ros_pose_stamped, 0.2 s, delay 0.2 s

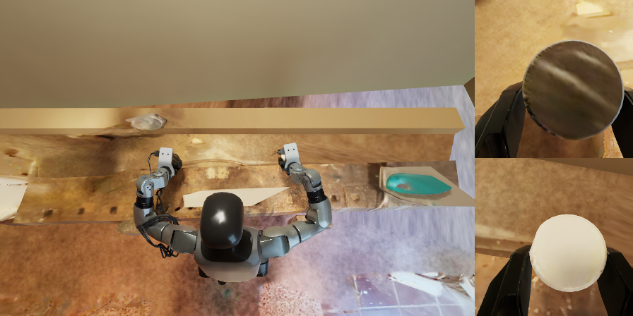R 347 -212 81, 66 14 -74, 20 -98 0, 40. L 321 255 71, 69 -5 -72, -7 -100 0, 52. Camera -40 -36 1045, 37 2 -93, 4 -100 -1
right_pose: {position: {x: 0.3474, y: -0.2115, z: 0.0806}, orientation: {x: -0.928, y: -0.095, z: -0.359, w: 0.036}}
right_gripper: {position: 0.0397}
left_pose: {position: {x: 0.3210, y: 0.2547, z: 0.0710}, orientation: {x: 0.927, y: -0.035, z: 0.373, w: 0.012}}
left_gripper: {position: 0.0520}

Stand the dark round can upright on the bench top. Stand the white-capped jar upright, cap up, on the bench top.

right_pose: {position: {x: 0.3179, y: -0.1802, z: 0.0825}, orientation: {x: -0.915, y: -0.173, z: -0.359, w: 0.069}}
right_gripper: {position: 0.0237}
left_pose: {position: {x: 0.2983, y: 0.2066, z: 0.0709}, orientation: {x: 0.918, y: -0.131, z: 0.370, w: 0.054}}
left_gripper: {position: 0.0356}
